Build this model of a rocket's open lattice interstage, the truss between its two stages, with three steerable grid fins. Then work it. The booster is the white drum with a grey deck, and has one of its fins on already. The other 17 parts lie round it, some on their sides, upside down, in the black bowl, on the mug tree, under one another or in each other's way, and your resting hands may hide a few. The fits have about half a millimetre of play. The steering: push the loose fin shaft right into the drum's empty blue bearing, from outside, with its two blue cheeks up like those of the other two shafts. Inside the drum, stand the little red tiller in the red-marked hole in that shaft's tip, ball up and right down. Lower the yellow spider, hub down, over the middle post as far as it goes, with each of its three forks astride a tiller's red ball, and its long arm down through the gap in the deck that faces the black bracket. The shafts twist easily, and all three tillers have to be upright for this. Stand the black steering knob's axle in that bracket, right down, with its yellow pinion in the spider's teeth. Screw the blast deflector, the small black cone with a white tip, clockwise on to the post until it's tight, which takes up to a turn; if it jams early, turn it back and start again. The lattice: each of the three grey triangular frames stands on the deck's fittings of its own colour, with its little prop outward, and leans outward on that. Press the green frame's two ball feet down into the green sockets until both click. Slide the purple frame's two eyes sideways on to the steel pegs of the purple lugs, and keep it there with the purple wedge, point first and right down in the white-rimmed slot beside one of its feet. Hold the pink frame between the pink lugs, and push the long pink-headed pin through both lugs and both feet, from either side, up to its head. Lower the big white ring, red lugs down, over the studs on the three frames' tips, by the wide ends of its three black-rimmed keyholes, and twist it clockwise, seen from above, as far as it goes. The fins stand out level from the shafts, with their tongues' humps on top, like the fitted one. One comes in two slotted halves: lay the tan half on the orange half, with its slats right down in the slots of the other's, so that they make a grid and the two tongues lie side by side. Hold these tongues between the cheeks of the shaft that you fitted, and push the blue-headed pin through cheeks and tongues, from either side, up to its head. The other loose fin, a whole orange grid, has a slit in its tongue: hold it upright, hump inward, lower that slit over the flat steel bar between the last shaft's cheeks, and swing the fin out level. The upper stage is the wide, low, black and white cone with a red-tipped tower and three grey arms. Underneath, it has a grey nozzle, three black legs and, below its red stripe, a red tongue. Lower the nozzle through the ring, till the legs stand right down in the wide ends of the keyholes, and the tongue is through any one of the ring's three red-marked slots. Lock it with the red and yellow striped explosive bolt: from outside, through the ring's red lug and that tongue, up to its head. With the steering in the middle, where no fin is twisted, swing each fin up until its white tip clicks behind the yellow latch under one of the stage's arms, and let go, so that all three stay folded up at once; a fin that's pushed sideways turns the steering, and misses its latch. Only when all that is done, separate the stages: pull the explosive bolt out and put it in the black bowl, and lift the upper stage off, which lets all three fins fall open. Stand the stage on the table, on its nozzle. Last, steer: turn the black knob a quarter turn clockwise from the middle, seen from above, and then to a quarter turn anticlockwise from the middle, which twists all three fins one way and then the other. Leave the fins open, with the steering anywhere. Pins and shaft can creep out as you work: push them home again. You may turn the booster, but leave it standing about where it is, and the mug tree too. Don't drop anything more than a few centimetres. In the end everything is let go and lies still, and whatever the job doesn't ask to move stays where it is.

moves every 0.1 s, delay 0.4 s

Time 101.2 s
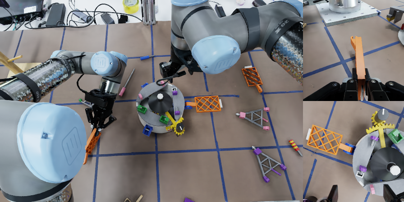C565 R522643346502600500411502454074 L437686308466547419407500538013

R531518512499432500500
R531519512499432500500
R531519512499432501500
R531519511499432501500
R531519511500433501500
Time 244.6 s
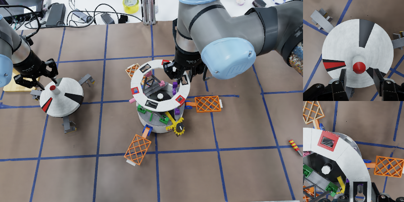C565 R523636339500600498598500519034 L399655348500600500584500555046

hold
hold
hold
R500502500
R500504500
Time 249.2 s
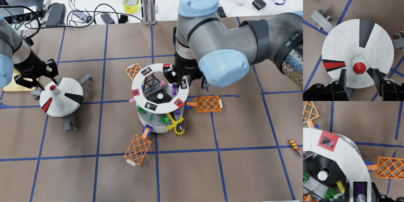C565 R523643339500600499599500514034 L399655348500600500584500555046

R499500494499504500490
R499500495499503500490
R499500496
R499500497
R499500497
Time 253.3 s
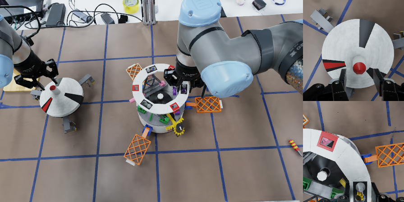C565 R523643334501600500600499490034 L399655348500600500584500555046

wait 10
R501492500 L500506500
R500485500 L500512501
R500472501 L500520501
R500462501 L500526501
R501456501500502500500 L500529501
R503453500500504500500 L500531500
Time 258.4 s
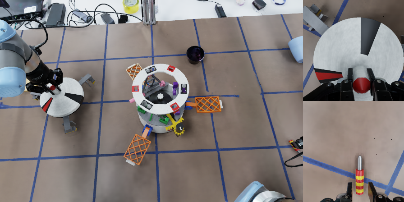C565 R635691299500600500408500460028 L399667348500600500584500555025

hold
hold
hold
L500493499
L500486499
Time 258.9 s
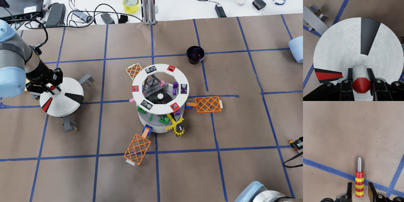C565 R635693299500600500408500460028 L399667348500600500584500555025

L500475499
L500465500
L504455499500505500490
L508448499500510500490
L522437496500522500490
L534428495500533500490
L549422492500546500490
L561418490500555500490
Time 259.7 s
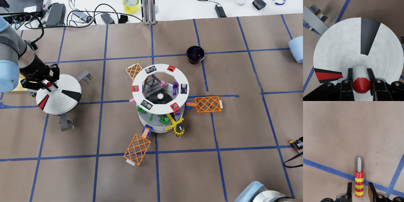C565 R635693299500600500408500460028 L399659348500600500584500554025

L571419489500562500490
L577421487500566500490
L582426486500568500490
L585430486500569500490
L588435485500569500490
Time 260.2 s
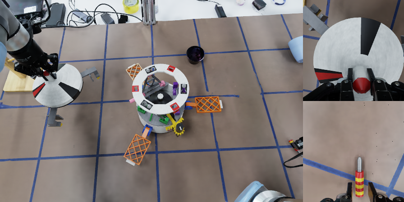C565 R635693299500600500408500460028 L410638347500600500598500520025

L589439485500569500490
L590444485500570500490
L591449485499570500490
L591455485499570500490
L592459485499570500490
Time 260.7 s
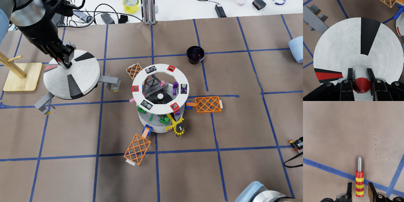C565 R635693299500600500408500460028 L435616344500600500587500451025

L592465485500570500490
L592470485500570500490
L592478485500570500490
L592485485500570500490
L585497486499564500490
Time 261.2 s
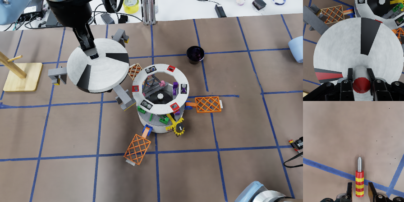C565 R635693299500600500408500460028 L462600341500600500532500405025

L578507487499557500490
L563519489499544500490
L550528491499532500490
L534534494500521500490
L522537496500512500490
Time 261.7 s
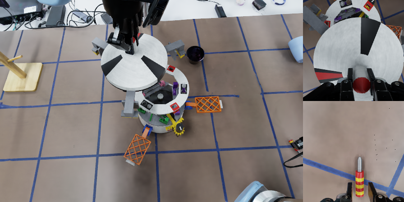C565 R635693299500600500408500460028 L489594337500600500461500408025

L513539497500507500490
L507539498499503500490
L503536499
L502532499
L501523499
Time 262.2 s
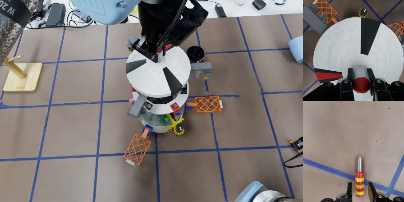C565 R635693299500600500408500460028 L503601335500600500434500425025

L501516499
L501509499
L501505499
L501502499
L501501498
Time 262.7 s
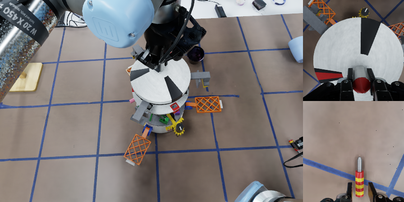C565 R635693299500600500408500460028 L504611335500600499432499426025

hold
hold
hold
hold
hold
hold
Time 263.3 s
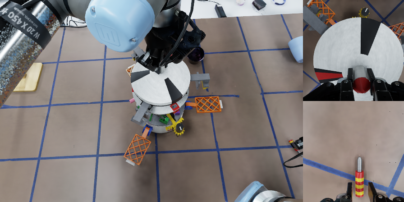C565 R635693299500600500408500460028 L504613335500600499432499426025

hold
L499503501
L499505501
L499507501
L499507501
L499507501
L499506501
L499506501
L499506501
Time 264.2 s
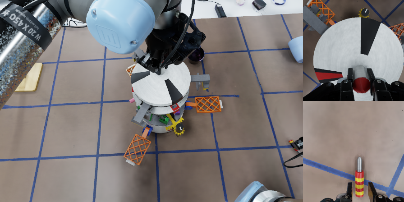C565 R635693299500600500408500460028 L504614335500600499432499426025

L500505500
L500505500
L499504500
L499502500
L499501500
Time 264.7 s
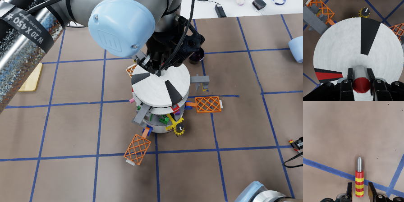C565 R635693299500600500408500460028 L504616335500600499432499426025

L500501501
L500501501
L500504500
L500508500
L500511500
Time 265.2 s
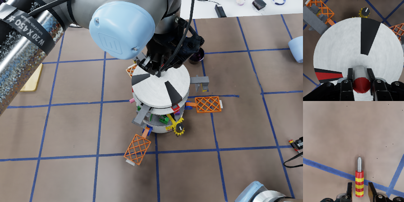C565 R635693299500600500408500460028 L504617335500600499432499426025

L500513500
L500512500
L500511500
L500509500
L500507500
L500505500
L500503500
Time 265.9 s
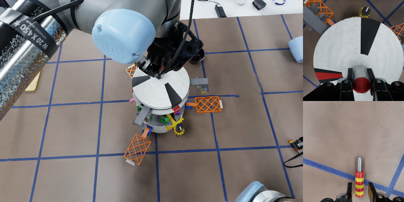C565 R635693299500600500408500460028 L504619335500600499432499426025

hold
hold
hold
L500501499500500500516
L500501499500500500516
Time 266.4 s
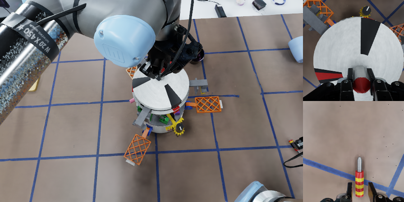C565 R635693299500600500408500460028 L504621335500600499432499426025

L500501499500500500516
L500501500500500501516
L500501500500500501513
hold
hold
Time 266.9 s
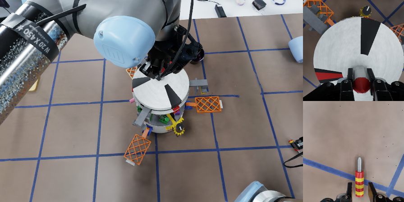C565 R635693299500600500408500460028 L504621335500600499432500426025

hold
hold
hold
hold
hold
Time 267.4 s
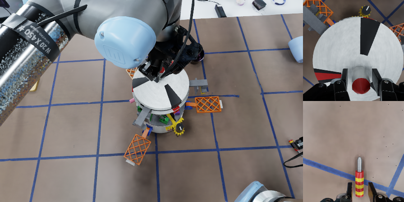C565 R635693299500600500408500460028 L504622335499600500432499426041

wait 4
R500505501 L500493500
R500511501 L500485500
R500514501 L500473500
R499516500 L500463500
R499512500 L500457500
R499509499 L500455500500499499500
R499505499500501500472 L499458497500492498500
R499503499500501500472 L497461494500485496500
R500502500500501500472 L492470485501470493500
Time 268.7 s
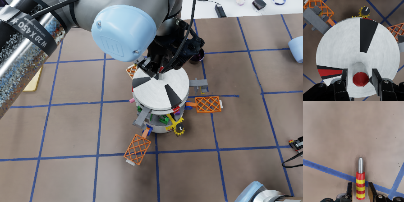C565 R635695299500600500408500460028 L504617335499600499432499426041

L488477476501458491500
R500501500499500500486 L483489466502448488500
R500501500499500500486 L479500460501441487500
R499501499499500500486 L476512455502437486505
L474521452501434485505
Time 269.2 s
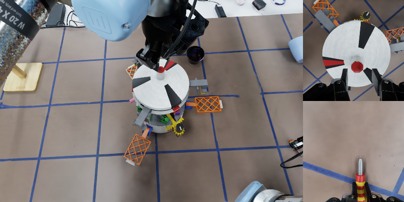C565 R635697299500600500408500461013 L504605334502600500442501419041

L472530449502433485507
L471538447502433485507
L469547444502433485505
L468555442502433485500
L467565441501438485505
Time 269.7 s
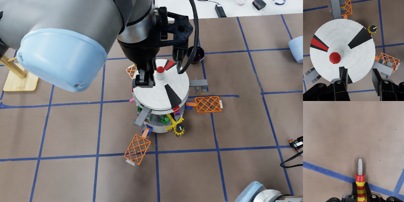C565 R635697299500600500408500461013 L498605322513599507499507400043

L465573441501442486505
L466582442501454489500
L467588444501464492500
L470593448501476495500
L472597452501485497500
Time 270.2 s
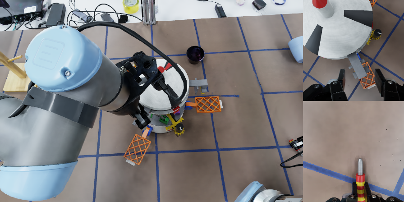C565 R635697299501600500408500461013 L489619305519596521564504424049

L475600457501492498500
L477603461500496499500
L479600468
L482597472
L487580479
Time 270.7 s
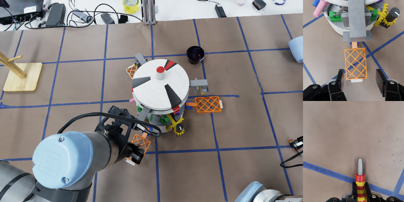C565 R635697299501600500408500461013 L480646289518594529587498451053

L490563484
L494541489
L496524493
L498513496
L499506498
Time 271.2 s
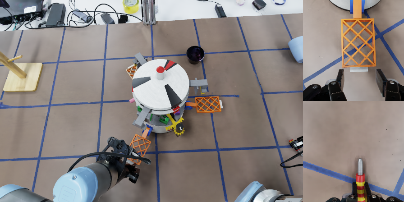C565 R635697299501600500408500461013 L474675279518594529588498453053

L499503499
hold
hold
hold
hold
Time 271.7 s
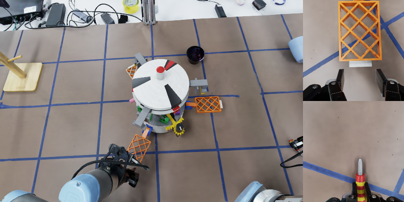C565 R635697299501600500408500461013 L473683277518594529588498453053

hold
R499493499
R499486499
R499474499
R501464501
R495455505500502501490
R490450510501503502490
R474446524501508505490
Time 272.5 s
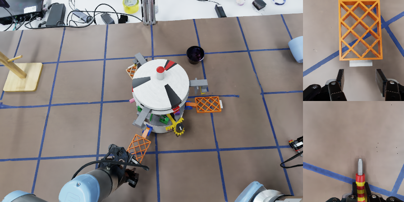C565 R634696299500600499408500461013 L473683277518594529588498453053

R460444536501512508490
R445446549501516510490
R434449558501518512490
R426454565500519512490
R421459569500520513490
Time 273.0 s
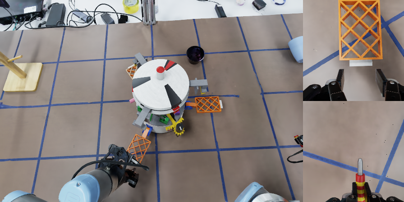C565 R632683302498600500407498464013 L473683277518594529588498453053

R418463571500520513490
R416466572500520513490
R415469572500520513490
R414471573500520513490
R413472572500520513490
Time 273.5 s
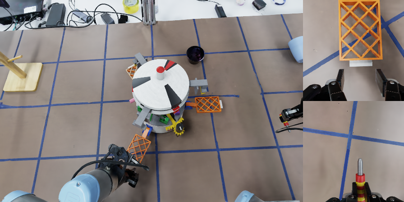C565 R612669319487599502403487482013 L473683277518594529588498453053

R412473572501520513490
R412474572501520513490
R411474572501520512490
R410475570501520512490
R409475569500520513490
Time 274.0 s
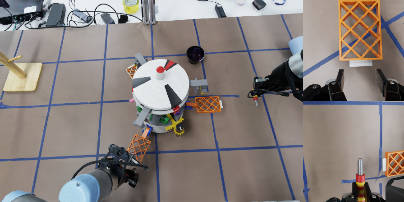C565 R587660340474596506403474502013 L473683277518594529588498453053

R408476565500520513490
R408476561500519513490
R413478550501517511490
R418480541501515510490
R428483524501512508490
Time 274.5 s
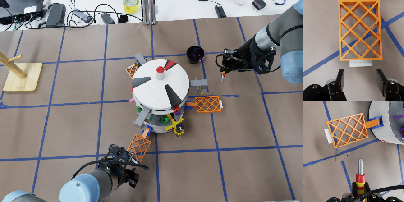C565 R560652361464592514410462522013 L473683277518594529588498453053

R436486511500509506490
R449490496500506504490
R460493485500504503490
R470496480
R478497477
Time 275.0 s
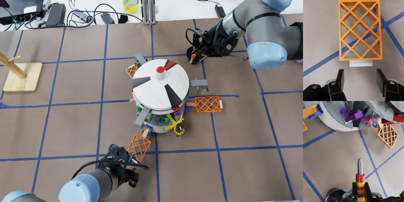C565 R534646375457588521420452537013 L473683277518594529588498453053

R485498482
R491498487
R495498493
R498498496
R499498498
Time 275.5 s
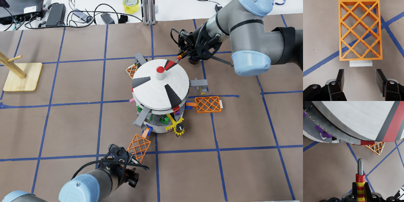C565 R523645372455587522423450540013 L473683277518594529588498453053

R500498499
hold
hold
hold
hold
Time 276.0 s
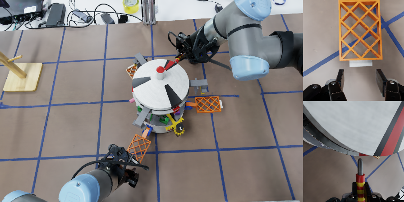C565 R521645369455586523424450541013 L473683277518594529588498453053

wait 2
R499501498501500499490
R497501497501501499490
R497501495
R496500495
R497500495
R497500495
R497500495
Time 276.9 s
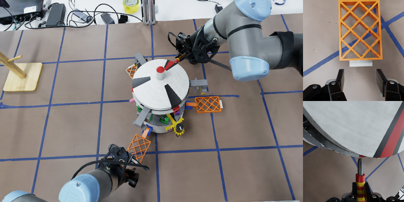C565 R521644368456587523423450540013 L473683277518594529588498453053

R497500495
R497500495
R497500495
R497500495
R497500495
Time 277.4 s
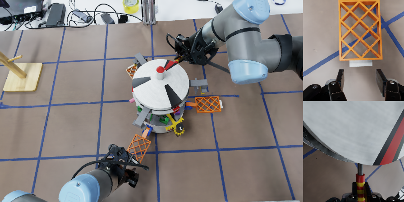C565 R520644367456587524423450541013 L473683277518594529588498453053

R497500496
R497500497
R498500498
hold
hold
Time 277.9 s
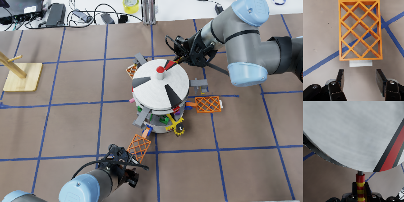C565 R519644365456587524423450541013 L473683277518594529588498453053

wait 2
R498500497
R497500494
R496500493
R496500492
R496500493
R497500494
R498500496
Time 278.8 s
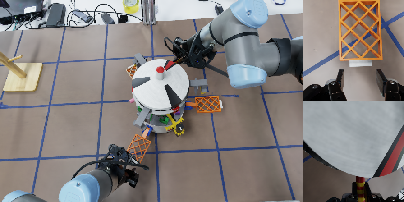C565 R518644364456587524424450541013 L473683277518594529588498453053

R499500498
hold
hold
hold
R500500500501500500514
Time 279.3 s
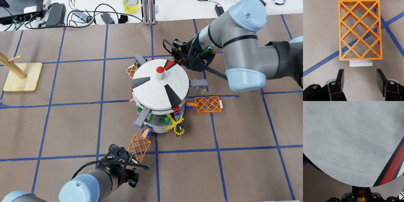C565 R517644362456587524424450541013 L473683277518594529588498453053

R500500500501500500508
R500500500501500500508
R500500500500500500508
hold
hold
hold
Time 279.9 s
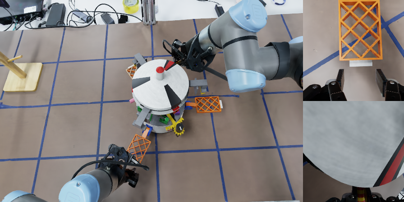C565 R517644362456586524424450540017 L473683277518594529588498453053

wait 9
R503494498 L501502501501500501500
R506488496 L502505503
R512477493 L505516508
R516467490 L507527513
R520464490 L508525515
R523465490499500500500 L508521514
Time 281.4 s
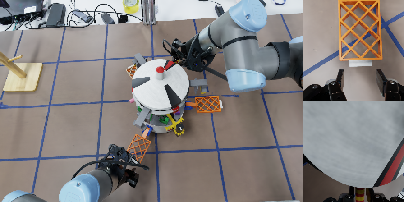C565 R517644362456587524424450541021 L473683277517594529588498453053

R532475490495502501500 L505501510
R541485489491504503500 L503482506
R554505486483508506512 L502465504
R565522482476512509512 L502453504502500499500
R572541479470515513520 L505446509506500497500
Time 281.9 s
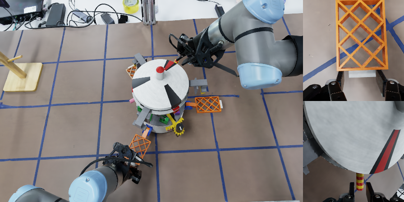C565 R521637360456587524424450541021 L475689280517594529588499453053

R576554476467518515520 L507444513510500495500
R576565474465520518517 L510445518513500493500
R574571472464522520515 L513447523515500492500
R572574471465524523512 L516450529517500491500
R569577471465526525511 L518452533518500490500
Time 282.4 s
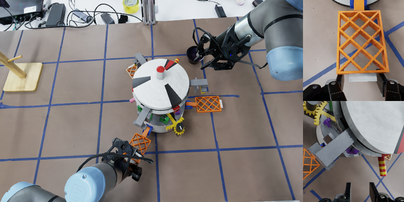C565 R537637356453587513430454554032 L476682282517594530588499453053

R565579470465528527505 L520457537519500489500
R561580470466529528500 L522461540520500489500
R549574472469529527500 L520470537518500490500
R537568474472528526500 L518477533516500491500
R517554479478523521500 L514484526511500493500
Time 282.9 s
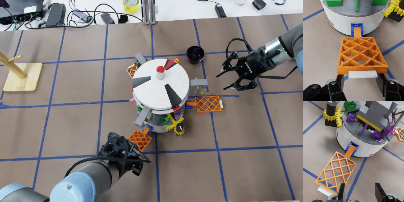C565 R562660348435576493456470585050 L480665289525586545588500453053

R501543483483518517500 L511489520508500495500
R482531488489512511500 L509493516505500497500
R469522492493507507500 L507494513503500498500
R459518495496504504500 L506495512
R452517496498502502500 L506496510
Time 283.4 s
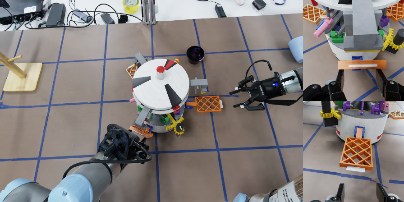C565 R576682341416554494488493599052 L485656300532574559588500453053

R457510497 L506497509
R463503498 L505497508
R476487498 L504498506
R486472499 L502498504
R492459500 L501499503
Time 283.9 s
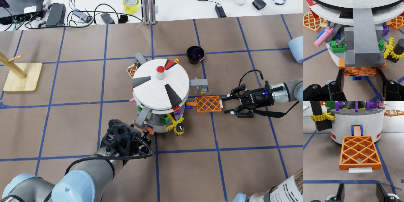C565 R568689338412547497496500600052 L487655303533571562588499453053

R494452499
R492447500
R489446500
R483447500
R478448500
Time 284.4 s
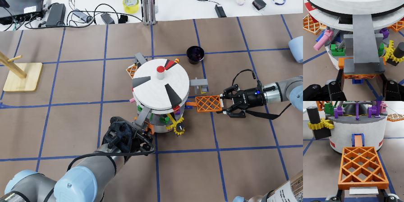C565 R560686337412547497497500600052 L488654305534571562588499453053

R471452499
R466455499
R462461499
R460465499
R463473499
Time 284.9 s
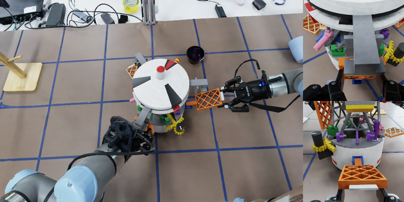C565 R556670337412547497497500600052 L488654306534571562588499453053

R467479499
R474486499
R479490499
R484493499
R486495499
